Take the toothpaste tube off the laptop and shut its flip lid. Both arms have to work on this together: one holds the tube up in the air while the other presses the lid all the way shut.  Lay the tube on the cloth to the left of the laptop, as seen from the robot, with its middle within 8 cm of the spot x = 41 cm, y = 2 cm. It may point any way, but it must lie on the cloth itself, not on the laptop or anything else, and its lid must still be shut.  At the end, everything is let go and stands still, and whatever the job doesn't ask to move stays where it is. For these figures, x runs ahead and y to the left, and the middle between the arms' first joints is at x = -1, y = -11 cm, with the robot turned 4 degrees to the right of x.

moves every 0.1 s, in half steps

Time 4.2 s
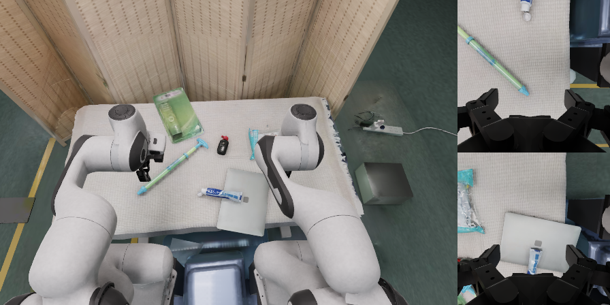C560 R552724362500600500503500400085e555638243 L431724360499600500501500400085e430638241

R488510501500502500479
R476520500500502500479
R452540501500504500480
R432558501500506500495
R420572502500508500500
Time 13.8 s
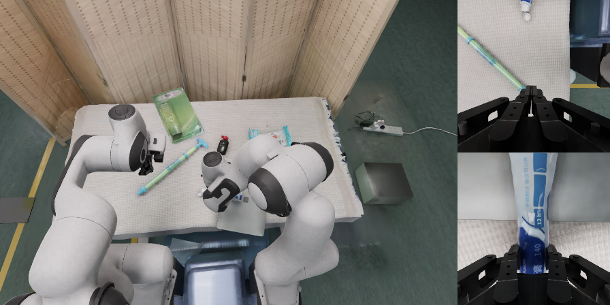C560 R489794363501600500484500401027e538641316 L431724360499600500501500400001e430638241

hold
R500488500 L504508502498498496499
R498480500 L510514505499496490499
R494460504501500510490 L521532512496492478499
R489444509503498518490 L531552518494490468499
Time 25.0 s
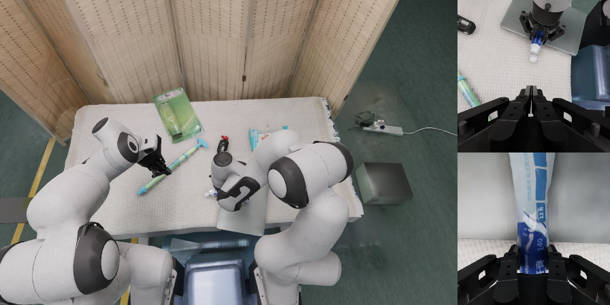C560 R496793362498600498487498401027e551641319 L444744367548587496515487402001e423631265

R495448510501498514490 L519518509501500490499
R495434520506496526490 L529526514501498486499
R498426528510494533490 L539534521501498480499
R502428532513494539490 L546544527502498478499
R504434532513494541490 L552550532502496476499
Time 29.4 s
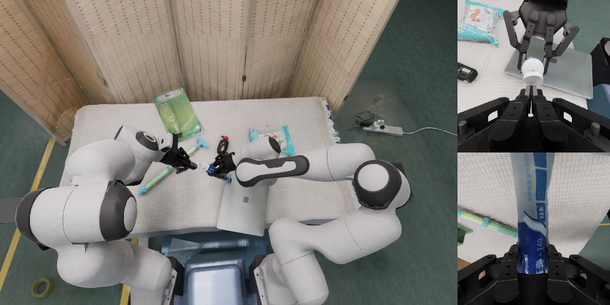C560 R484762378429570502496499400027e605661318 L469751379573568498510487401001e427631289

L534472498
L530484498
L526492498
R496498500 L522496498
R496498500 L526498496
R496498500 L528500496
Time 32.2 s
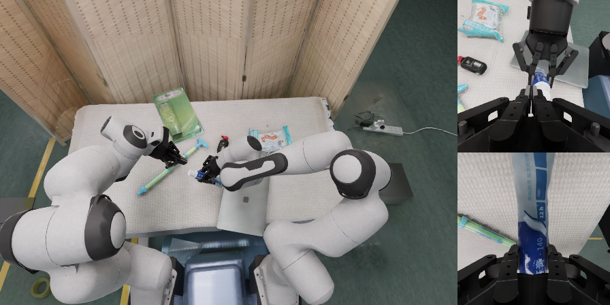C560 R472768372439579496505498400027e587654325 L457741379567574500510490401001e423631278

R468552530507506454490 L402462461502500522499
R484536533506508466490 L430472467503498516499
R484532533506508466490 L430474467503498518499
R482532531506506466490 L424474465503498520499
R478540529505506462490 L410472462500500522499
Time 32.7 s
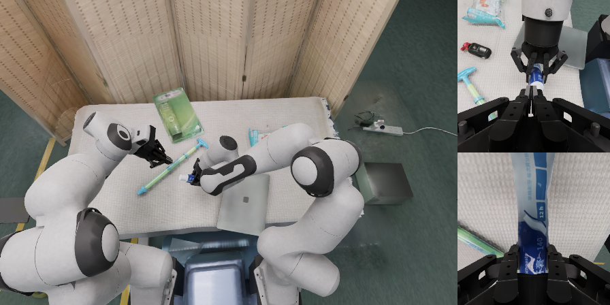C560 R463776372456590496509500400027e562647327 L443736376560580501510494401001e422631270

R486526527504506470490 L428476467501498516499
R478522527504506470490 L424472467503498516499
R478522527506506468490 L420470470503498520499
R476532526505504464490 L408466468502498524499
R484524527504504472490 L428470473503498518499
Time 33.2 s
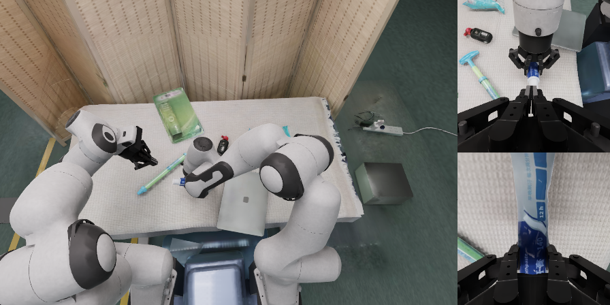C560 R455782371474596497511500401027e544646326 L430733373553585502509497400001e421632263

R474526524504504470490 L424468475503496518499
R472530526504504468490 L422468472503498520499
R470538526504504466490 L418470472502498522499
R464548524502504470490 L428472475501498518499
R468554524502504476490 L441476478501498516499
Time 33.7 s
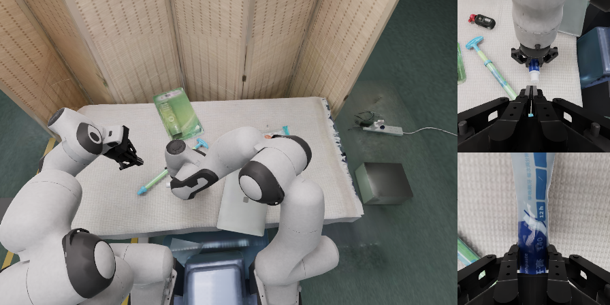C560 R448786370493600500515501401027e531649326 L418728370547588505510500401001e422633259

R476558526499504482490 L453482481501498514499
R490550529499506486490 L467488484501500512499
R500546532499508492490 L477492484499500510499
R508540533500508494490 L483492485499500508499
R510536531502508496490 L483494485499500508499
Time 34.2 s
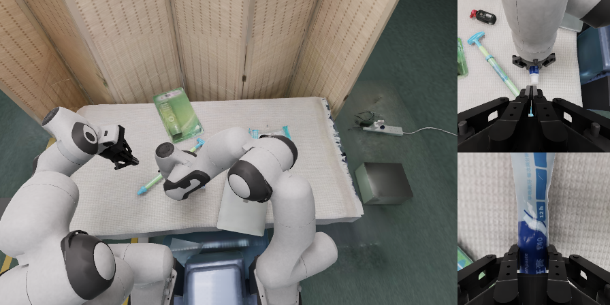C560 R444792370499600499516499401027e525655329 L415727370545589505510500401001e422633257

R512534527502508496490 L483494485499500508499
R508530525502508496490 L483494485499500508499
R506530524502508498490 L487492487500498506499
R506530524502508498490 L493494491
R508526525502508498490 L498496494
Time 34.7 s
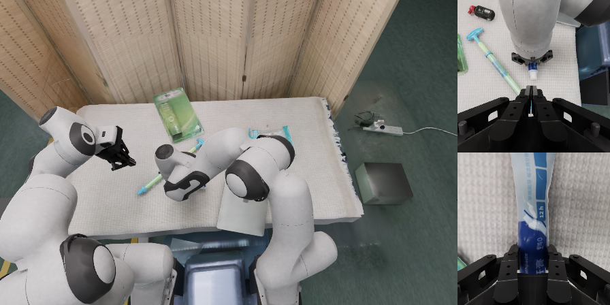C560 R445795370500600499517499401027e524656330 L412726368542590505510501400001e423633256

R508522525502508500490 L502500496
R508518527502510500490 L504504498
R508516527502510500490 L506506498
R508514527502508500490 L506508498
R506514524502508500490 L504506500
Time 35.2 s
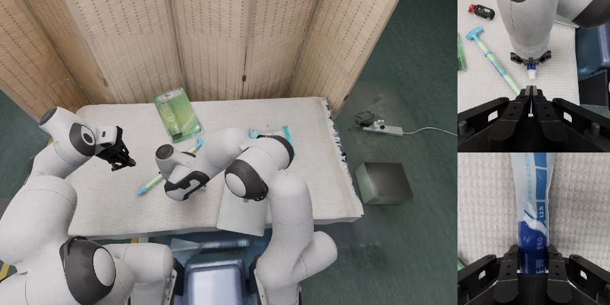C560 R445797371501600499515499401027e523657331 L412726368542591505511500401001e423633255

R506514523502506500490 L502504502
R501512514
R498506506 L498500504
L498500504
L498500504
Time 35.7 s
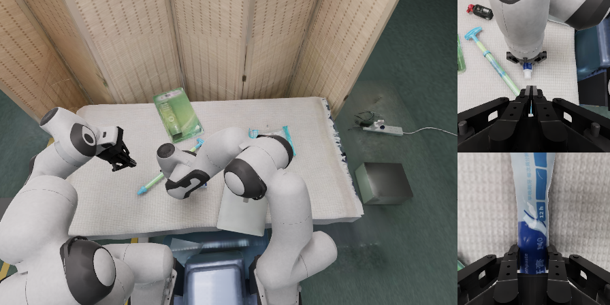C560 R446798374501600500513500401027e523658332 L413726367542591504510500401001e423633255

L498500504
hold
hold
hold
hold
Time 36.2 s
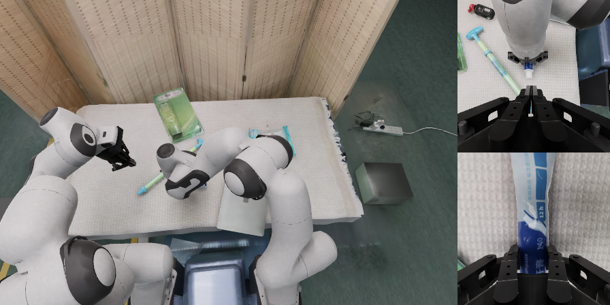C560 R445798374501600500513500401027e523658332 L412726368542591505511501401001e423633255

R502502498500500500528 L500500500500500500540
R502502498500500500528 L500500500500500500540
R502500498500500500528 L500500500500500500540
R502500498500500500520 L500500500500500500540
R504496500500500500508 L500500500500500500532
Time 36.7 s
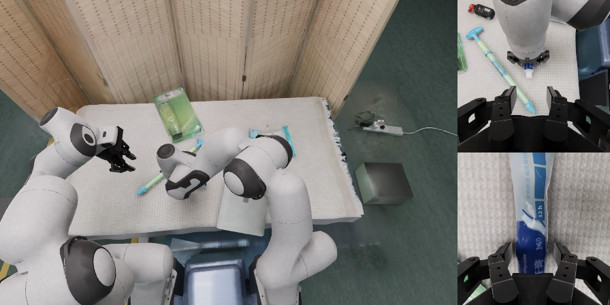C560 R445799373500600499513499401055e523659332 L412726368542591505511501401046e423633255

R504494502 L500500500500500500520
R504484502 L500500500500500500508
R504472502
R504444502
R504418502
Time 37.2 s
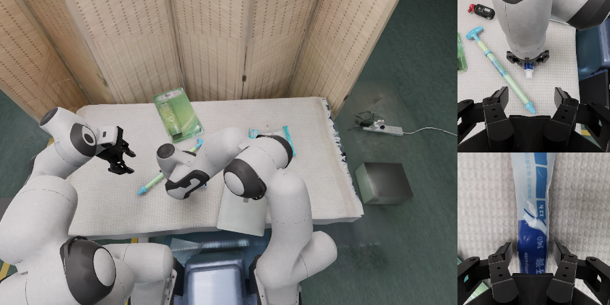C560 R445797374500600500513500401055e523658332 L412726368542591505511501401060e423633255

R506420498
R511414493
R517420487
R519426483494498498500
R521432483494498498500
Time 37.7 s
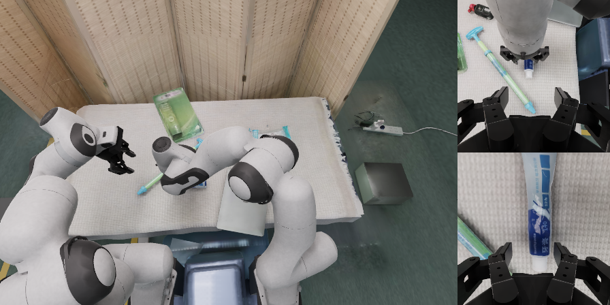C560 R443785376499600503511503401055e525653327 L412726368542591505511501401060e423633255

R523442482492498497500
R523454482492496497500
R523460480492496497500
R521464479492496497500
R521464479492496497500
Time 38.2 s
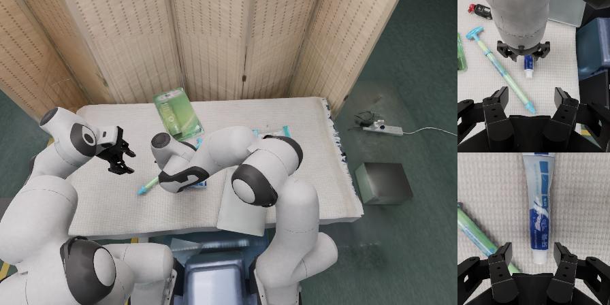C560 R443780376499600503511503401055e527650325 L412726368542591505511501401060e423633255

R521462479494496498500
R521462481494496498500
R521464481494496498500
R521470479492496497500
R521476479492496497500
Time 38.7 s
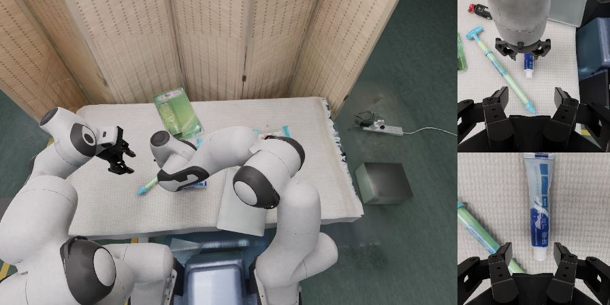C560 R443777376499600503511503401055e528649323 L412726368542591505511501401060e423633255

R521480479492496497500
R521482479492496497500
R519482479492496497500
R517482483494496498500
R513486489
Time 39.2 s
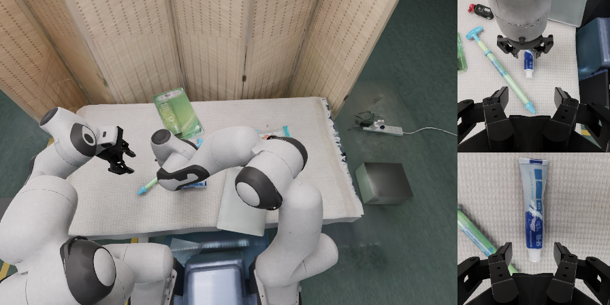C560 R445775374500600500512500401055e529647322 L412726368542591505511501401060e423633255

R506492494
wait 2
R496504502
R496504502
R496504502
R496504502
R496504502
R496504502
R496504502
R496504502
R496504502
R496504502
R496504502
R496504504
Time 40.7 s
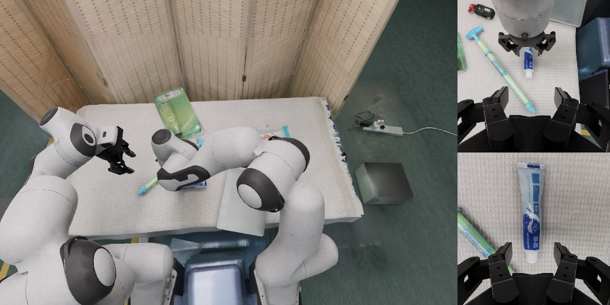C560 R446774373501600499513499401055e530646321 L412726368542591505511501401060e423633255

R496502504
R496502504
R496500504
R496500504
R496500504
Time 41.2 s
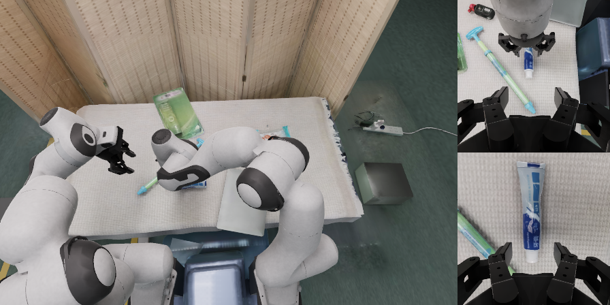C560 R446774373500600499513499401055e530647321 L412726368542591505511501401060e423633255

hold
hold
hold
hold
hold
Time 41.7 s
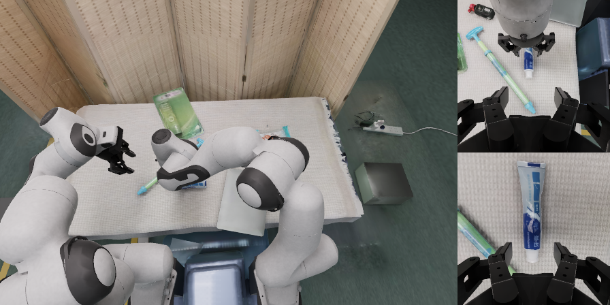C560 R446774373500600499513499401055e530647321 L412726368542591505511501401060e423633255

done
